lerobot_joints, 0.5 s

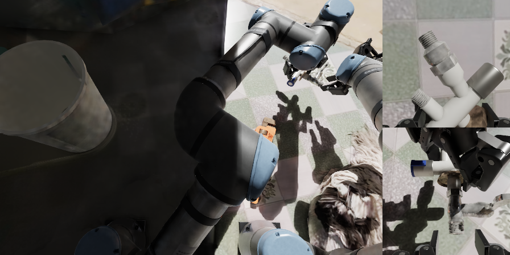R joints -116 -113 -102 -49 118 -78, 549 -498 125, 30 38 -88, 81 -59 2, 47. L joints -127 -147 -42 -76 87 -47, 609 -412 95, 5 -11 -99, 16 -98 12, 70. Camera 96 -10 828, 36 2 -93, 1 -100 -2
{"right_j1.pos": -115.6, "right_j2.pos": -112.5, "right_j3.pos": -102.1, "right_j4.pos": -48.8, "right_j5.pos": 117.8, "right_j6.pos": -78.0, "right_grip.pos": 53, "left_j1.pos": -127.0, "left_j2.pos": -146.7, "left_j3.pos": -41.7, "left_j4.pos": -75.5, "left_j5.pos": 86.6, "left_j6.pos": -46.9, "left_grip.pos": 80}

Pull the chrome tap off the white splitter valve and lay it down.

{"right_j1.pos": -115.0, "right_j2.pos": -113.5, "right_j3.pos": -102.8, "right_j4.pos": -46.7, "right_j5.pos": 117.8, "right_j6.pos": -77.3, "right_grip.pos": 7, "left_j1.pos": -127.0, "left_j2.pos": -146.5, "left_j3.pos": -41.8, "left_j4.pos": -75.5, "left_j5.pos": 86.6, "left_j6.pos": -46.9, "left_grip.pos": 35}
